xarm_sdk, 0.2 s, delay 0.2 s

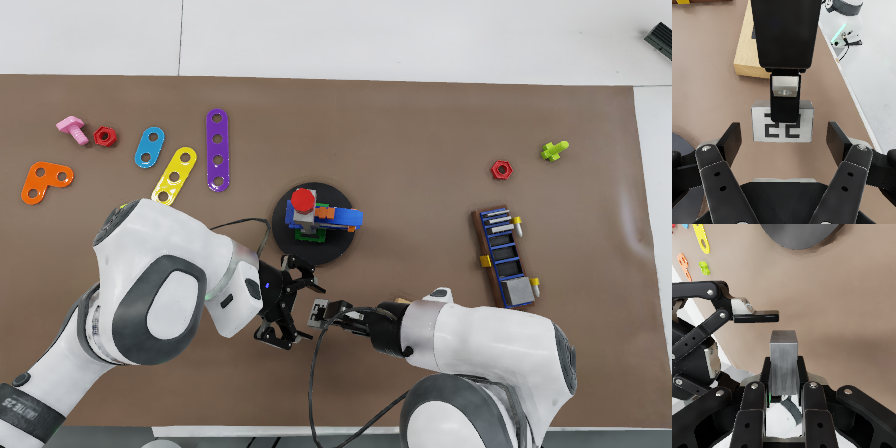R 392 11 170, 4 73 -69, -39 -62 -68, 23. L 395 34 156, -37 -62 -69, -93 27 25, 79. Camera 459 9 765, 16 -2 -99, 0 -100 2
right.set_servo_cartesian([391.5, 10.7, 170.5, -135.2, 14.9, -17.9])
right.set_gripper_position(219)
left.set_servo_cartesian([395.1, 33.5, 155.8, 159.8, -42.7, -92.0])
left.set_gripper_position(767)

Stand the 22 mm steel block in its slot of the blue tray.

right.set_gripper_position(0)
left.set_servo_cartesian([406.2, 68.3, 177.3, 160.4, -41.6, -92.1])
left.set_gripper_position(770)
